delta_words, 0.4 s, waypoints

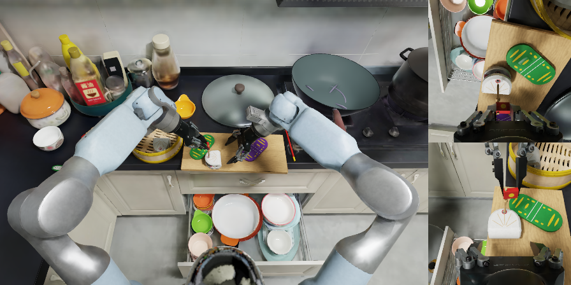R 50 820 527, -57 82 -3, -5 0 100, 82. L -26 769 529, 57 82 9, -15 0 99, 23. Camera 891, 0 82 58, 100 0 0

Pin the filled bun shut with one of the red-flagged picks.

R right 0 tipaway 0 open 1 L left 4 down 3 near 2 tipaway 0 close 23
